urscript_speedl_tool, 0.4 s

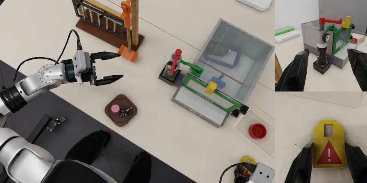R 341 836 -51, 30 77 57, 89 0 -46, 44. L -54 649 228, 99 0 17, 17 0 -99, 55. Camera 849, 0 97 24, 100 0 0

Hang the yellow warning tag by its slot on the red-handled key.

speedl(in_tool([0.043, -0.001, -0.050, -0.03, 0.00, 0.00]), a=5) # right
rq_move(255) # right
speedl(in_tool([0.000, 0.000, 0.000, 0.00, 0.00, 0.00]), a=5) # left
rq_move(85) # left
